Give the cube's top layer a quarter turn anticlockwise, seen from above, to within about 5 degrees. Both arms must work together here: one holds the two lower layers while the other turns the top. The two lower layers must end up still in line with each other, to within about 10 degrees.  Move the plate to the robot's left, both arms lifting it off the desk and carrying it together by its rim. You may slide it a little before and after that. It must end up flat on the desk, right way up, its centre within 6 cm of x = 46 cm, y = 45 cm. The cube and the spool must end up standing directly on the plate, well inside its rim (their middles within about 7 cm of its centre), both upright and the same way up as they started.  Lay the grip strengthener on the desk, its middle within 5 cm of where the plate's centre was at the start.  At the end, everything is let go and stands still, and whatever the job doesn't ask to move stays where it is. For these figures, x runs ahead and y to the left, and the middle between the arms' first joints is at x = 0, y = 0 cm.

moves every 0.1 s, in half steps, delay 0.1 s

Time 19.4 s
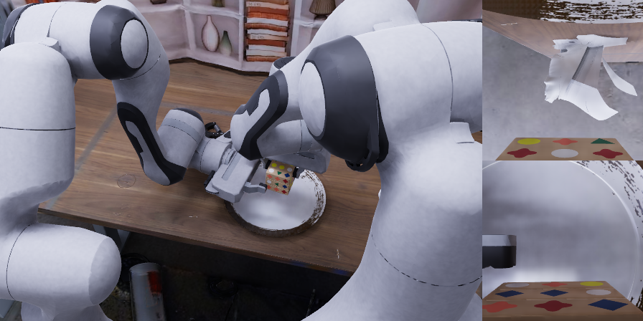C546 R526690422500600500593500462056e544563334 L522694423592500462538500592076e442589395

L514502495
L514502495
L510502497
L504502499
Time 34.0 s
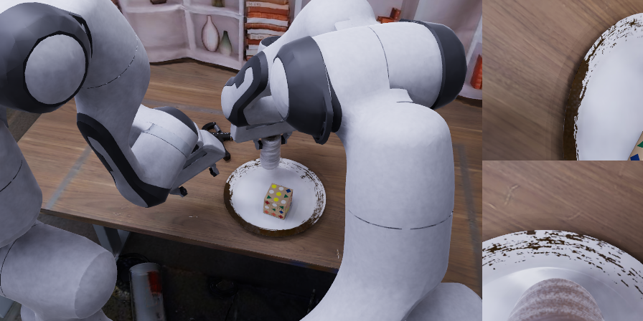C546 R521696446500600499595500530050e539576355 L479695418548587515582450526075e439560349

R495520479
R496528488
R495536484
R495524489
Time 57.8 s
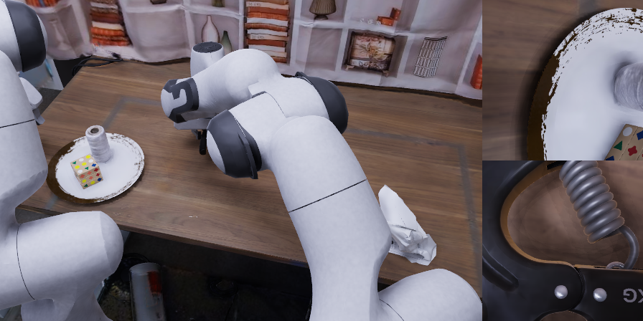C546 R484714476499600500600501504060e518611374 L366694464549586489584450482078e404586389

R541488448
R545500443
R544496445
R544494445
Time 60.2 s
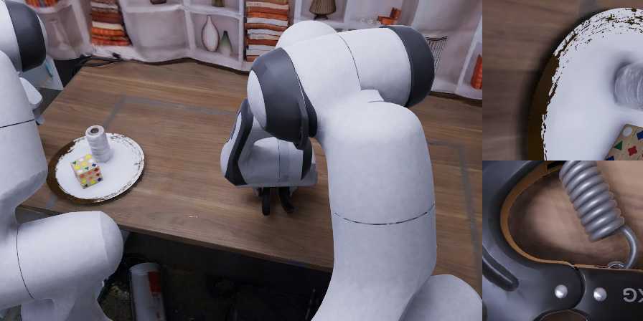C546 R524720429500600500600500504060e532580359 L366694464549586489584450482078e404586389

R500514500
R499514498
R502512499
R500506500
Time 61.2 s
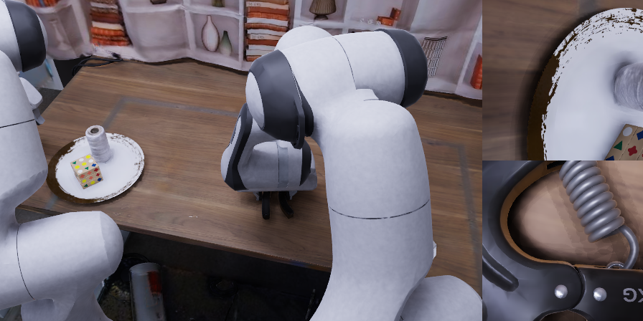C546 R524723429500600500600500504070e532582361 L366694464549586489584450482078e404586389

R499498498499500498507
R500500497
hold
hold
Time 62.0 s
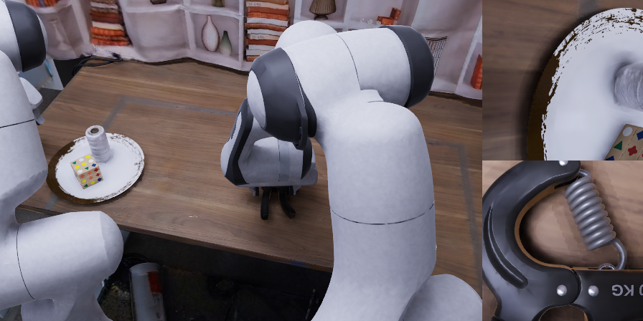C546 R524715429500600500600500504077e534577355 L366694464549586489584450482078e404586389

R502408476
R503412470
R503430470
R502444476
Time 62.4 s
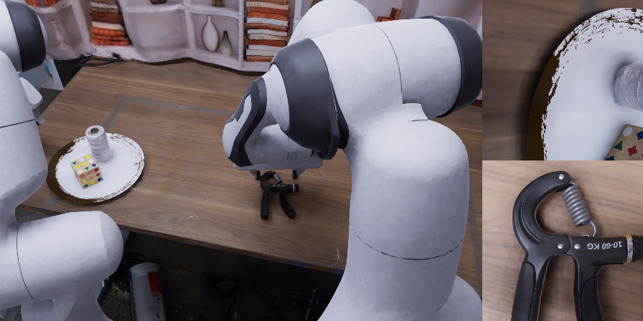C546 R524696425500600500600500504077e538568342 L366694464549586489584450482078e404586389

R501476487
R501496494
R500506500
R500504503
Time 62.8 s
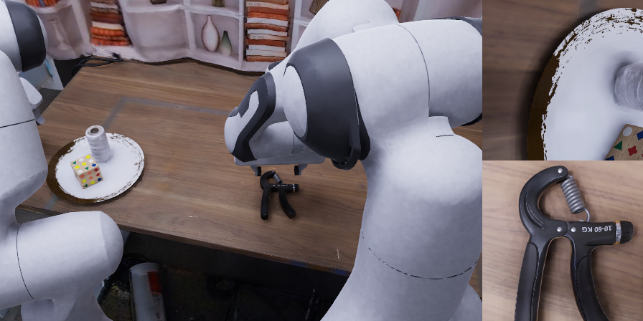C546 R524693423500600500600500504077e540565337 L366694464549586489584450482078e404586389

hold
hold
hold
hold
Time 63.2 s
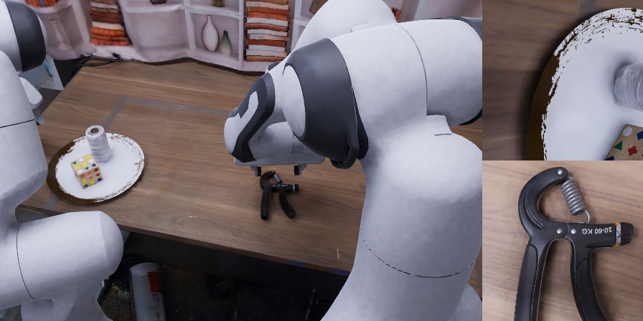C546 R524693423501600500600500504077e540565337 L366694464549586489584450482078e404586389

hold
hold
hold
hold
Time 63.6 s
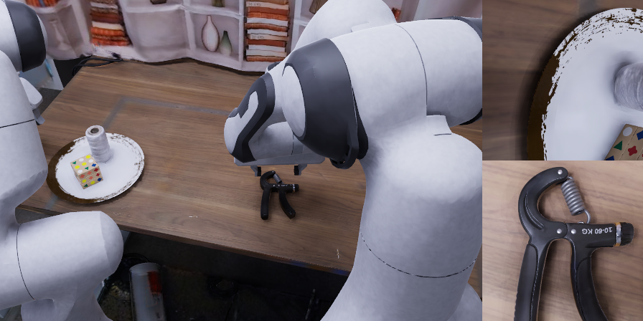C546 R524693423501600500600499504077e540565337 L366694464549586489584450482078e404586389

hold
hold
hold
hold
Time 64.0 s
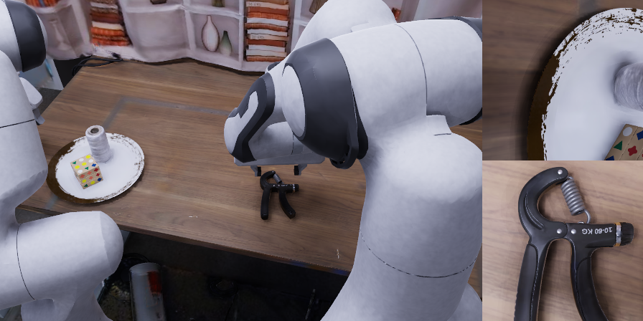C546 R524693423501600500600499504077e540565337 L366694464549586489584450482078e404586389

hold
hold
hold
hold
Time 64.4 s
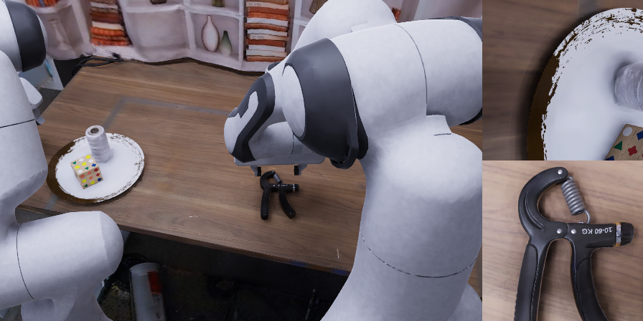C546 R524693423501600500600499504077e540565337 L366694464549586489584450482078e404586389

done
